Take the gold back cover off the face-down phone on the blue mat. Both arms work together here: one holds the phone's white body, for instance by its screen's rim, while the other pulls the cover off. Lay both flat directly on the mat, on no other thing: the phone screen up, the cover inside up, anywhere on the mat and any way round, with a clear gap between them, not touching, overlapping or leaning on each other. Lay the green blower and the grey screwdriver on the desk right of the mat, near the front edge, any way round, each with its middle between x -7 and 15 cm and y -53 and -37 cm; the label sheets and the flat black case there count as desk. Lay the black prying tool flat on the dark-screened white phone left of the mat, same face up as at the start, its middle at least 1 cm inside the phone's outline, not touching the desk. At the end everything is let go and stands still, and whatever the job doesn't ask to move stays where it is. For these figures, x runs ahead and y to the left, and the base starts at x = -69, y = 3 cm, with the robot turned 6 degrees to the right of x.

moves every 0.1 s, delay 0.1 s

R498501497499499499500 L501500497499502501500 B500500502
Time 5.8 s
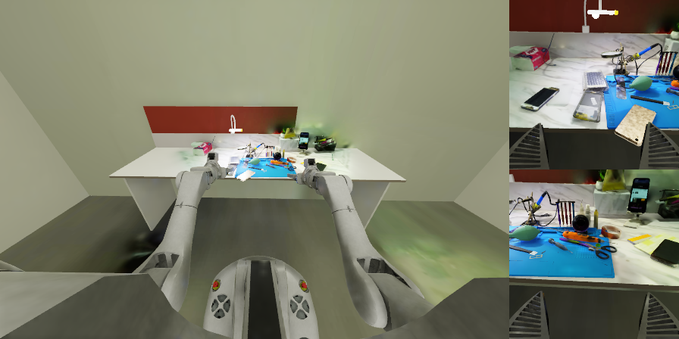C530 R567617440502546589600498499119e553592285 L453609446503541591600498497119e437591288 E500530

R495501494498497498500 L502500493499504501500
R489503487495494496493 L504501485497507503500
R486505481492492495493 L506503479495511504500
R484504476491490493487 L507502472494514505500
R482501473490488492491 L506502468493516506500
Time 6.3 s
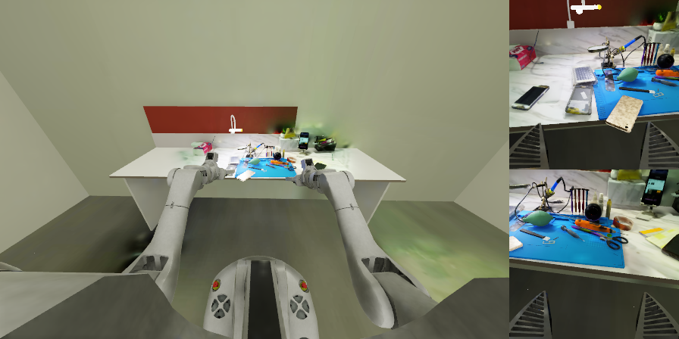C530 R561619434496554584599494509109e557592285 L456608439513545588599502484119e430590287 E500530

R482502472489488492487 L506503466493517507500
R483501473490488492492 L504502466493517508500
R482502474494485493487 L504502466493516508500
R492500484494493494492 L499500481496509505500
R493501483491495493500 L500500481496510504500
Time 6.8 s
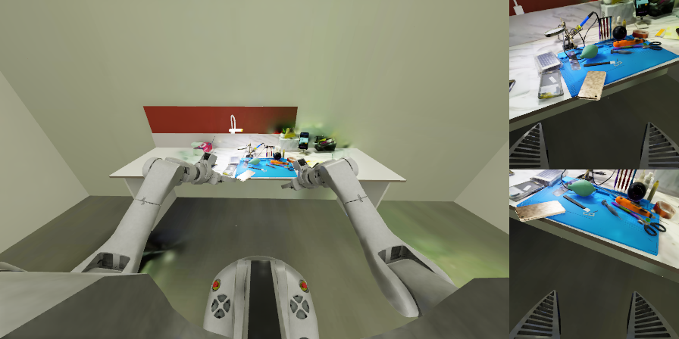C530 R550621421485567573593485532086e570590288 L460609423531557576590509457119e410582285 E500530

R482503475487492491492e580446542 L508501472494515505500
R486503466484489487492e582433550 L505500468494516507500
R490503457482487484487e576424553 L504499468494516507500
R494504451480486483491e566418553 L504499468493517507500
R500504448479485482487e554414552 L504497469494517507500
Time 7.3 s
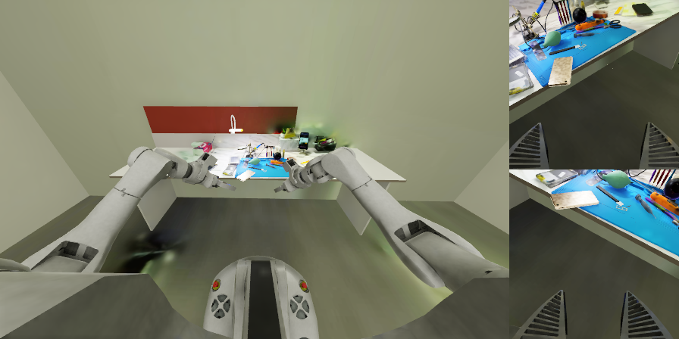C530 R535623414479574563586484548069e584580297 L464611407544568559574510434119e397569286 E500530

R504501451480486482492e540414550 L503496470495516507500
R507496459483487483487e524418545 L505497470494517507500e481459506
R504487474487488486491e508427539 L505496470494517507500e484458508
R496479493494490491490 L500492474495516507500
R484484492495491494494 L503494472495516507500
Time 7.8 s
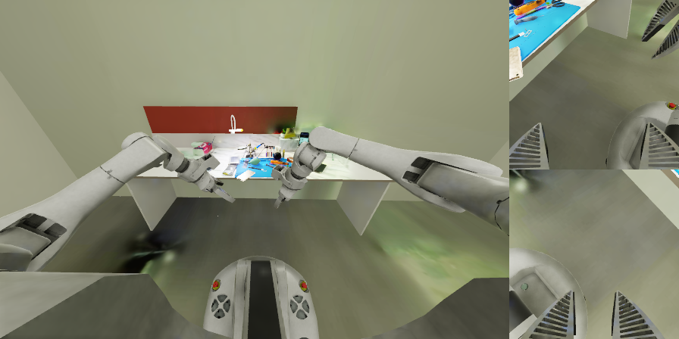C530 R530628392486593534568484572047e595552314 L468612389550579535549508413119e388551289 E500530

R488493493497494497500 L501493486498509504500
R492492499499497499500 L500493490499508503500
R496498498499498499500e500481506 L504498483497511504500e496474507
R496500495498498498500e500479506 L503497484497510504500e497471508
R495492504 L498490497500505502500
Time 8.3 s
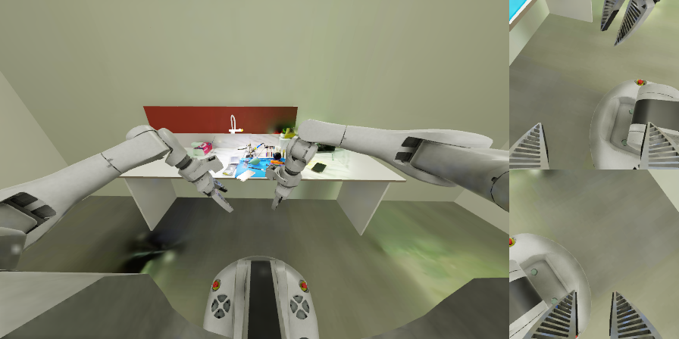C530 R526627388488596527561486578043e593542319 L471612377549585518530503405119e387540292 E500530

R496494504 L500493496500504502500
R498499500e504486501 L502498490498505502500
Re505483502 L502498492499505502500e499483505
R497493505 L501497495499505501500e499482504
R498495503 L499492499500504501500
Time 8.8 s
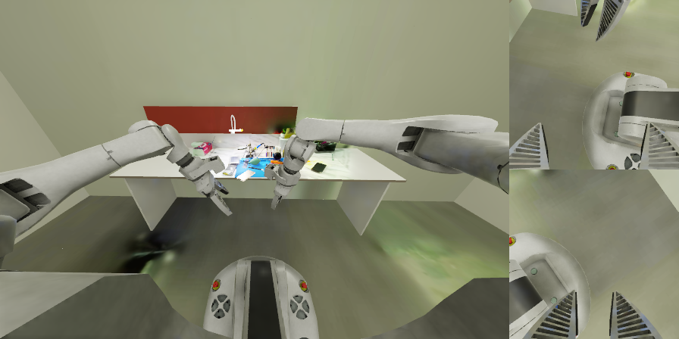C530 R525626388489596527560485578043e593535321 L471612373547587511521501402119e386533295 E500530

Re504484501 L500495499
R501502499e505480501 L501498497500502501500
R497494505 L501500495499503502500e500487503
R498498501 L501500495499503502500e500485504
R500502499 L500492503
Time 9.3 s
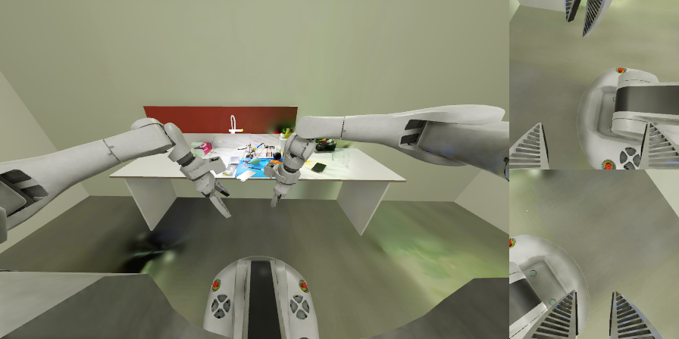C530 R525625389488595527560485578043e594531321 L472612370546589507516499401119e387529296 E500530

Re503488500 L501495503
R501502499e503489500
R499497502
hold
R501502499
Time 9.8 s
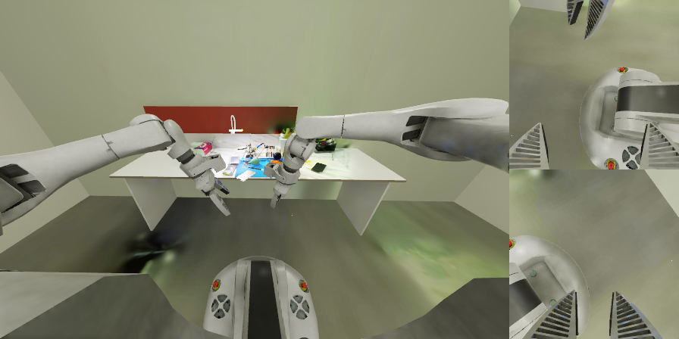C530 R525625389488595528560485578043e594529321 L471610371545589508516500401119e387527297 E500530

hold
hold
B505500500
B510500500
B515500499
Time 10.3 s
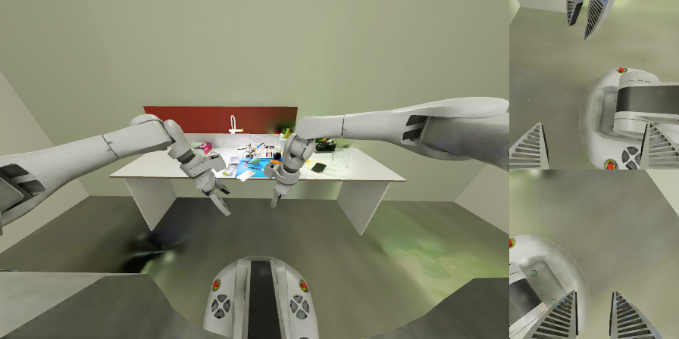C530 R525625389488595527560485578043e594528322 L472610371546589507516500401119e387527297 E500530

B519500499
B520499499
B521499499
B521499499
B522499500
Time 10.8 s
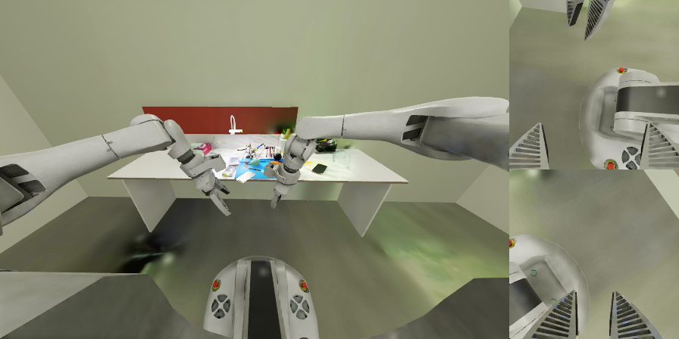C530 R525626386488596527560485579043e594529319 L471611367546589508516500401119e387528293 E500530

B522499500
B522499499
B522499499
B522498499
B522498499
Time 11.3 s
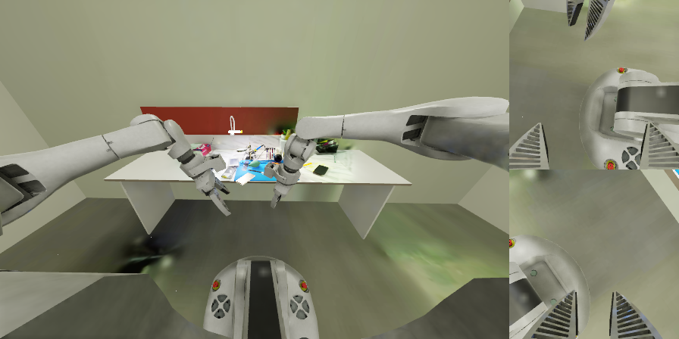C530 R526627387488596527559485579043e596530320 L473611368546589508517500401119e389529294 E500530

B522498499
B522498499
B522498499
B522498499
B522498499
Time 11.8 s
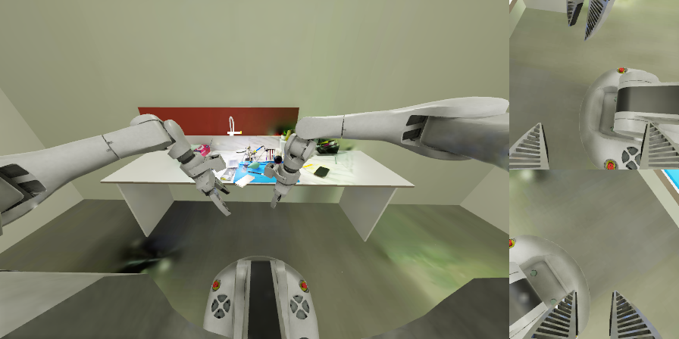C530 R527625387488596527559485579043e597527321 L474609368546589508517500402119e390526293 E500530

B522498499
B522498499
B521498499
B521498498
B521498499
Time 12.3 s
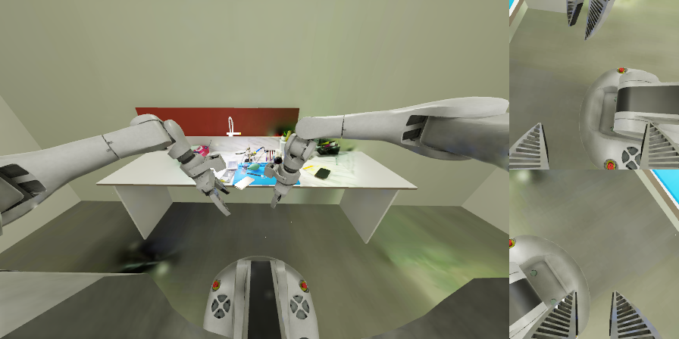C530 R524626387488596527561485578043e593529318 L471611368546589507515500401119e386528295 E500530

B522499499
B522499499
B522499499
B522498499
B522498499
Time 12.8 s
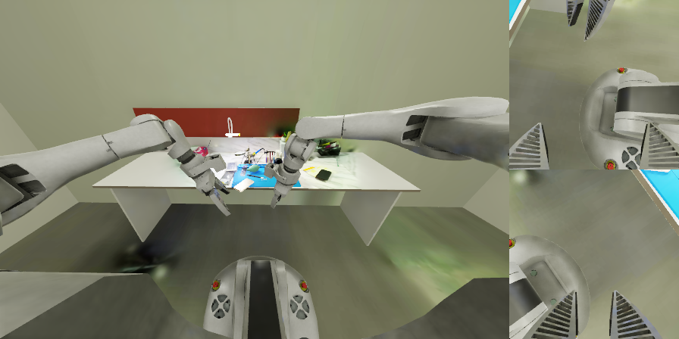C530 R526626385488596527560485579043e596528318 L473610367546589508516500401119e389527292 E500530

B522498498
B522498499
B522498499
B522498499
B522498499
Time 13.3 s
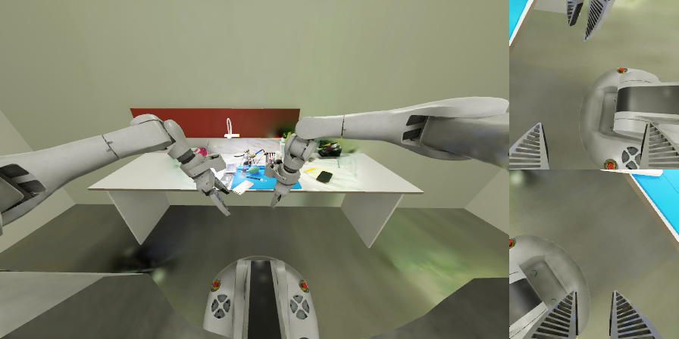C530 R521623384488596527559485579043e591526317 L468607365546589508517500401119e384524290 E500530

B522498499
B522498499
B522498499
B522498499
B522498499
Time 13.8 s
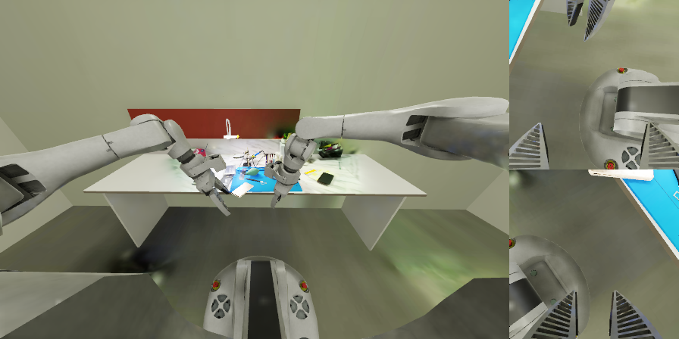C530 R529627386488596527559485579043e599530319 L475612366546589508517500402119e392529291 E500530

B522498499
B521498498
B521498499
B521499499
B522499499
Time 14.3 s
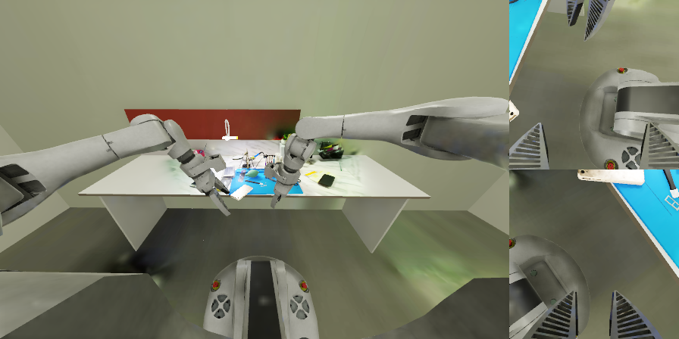C530 R528630384488596527560485579043e597533316 L474615365546589507516500401119e390532291 E500530

B522499499
B522498499
B522498499
B522498498
B522498498
